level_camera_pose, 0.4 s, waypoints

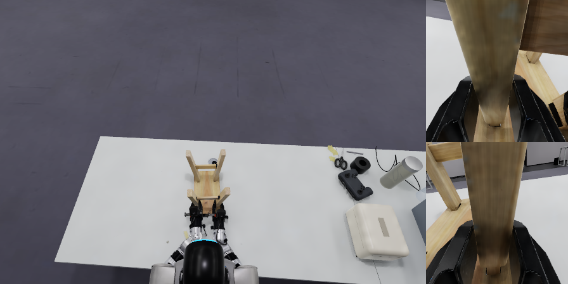R 54 1144 450, -2 -1 100, 99 16 2, 22. L -48 1119 440, -3 16 99, 99 -15 5, 21. Camera 1207, 2 82 57, 100 -3 0
R513786363498499600599516502022 L488780360497516599599485505021

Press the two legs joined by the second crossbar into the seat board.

R517785367495498600598517505000 L491779364495515599599485507000
